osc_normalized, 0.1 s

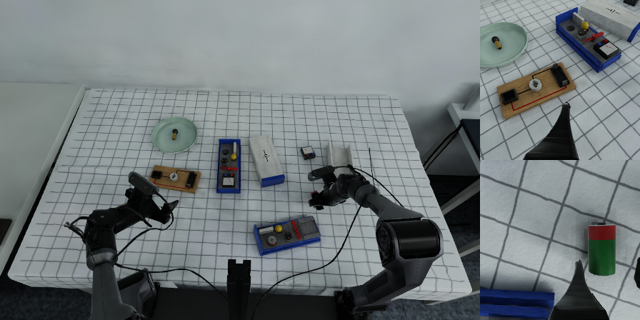R 312 -246 29, 23 8 -97, 36 -93 0, 52. L 234 248 168, 67 -41 -63, -53 -85 -1, 69. Camera -133 21 928, 55 2 -83, 5 -100 1

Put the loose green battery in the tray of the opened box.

[0.004, 0.003, -0.018, 0.000, 0.000, 0.000, -0.05, 0.000, 0.000, 0.000, 0.000, 0.000, 0.000, -0.41]
